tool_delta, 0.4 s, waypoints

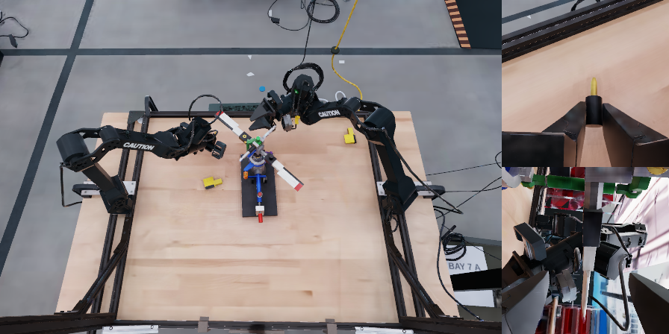R -10 840 525, -84 -3 -55, 7 -100 -4, 59. L -161 971 549, 36 71 61, 86 1 -52, 11. Camera 1023, -2 92 40, 100 2 0

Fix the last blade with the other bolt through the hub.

R499499500500500500520 L470485431495494487489
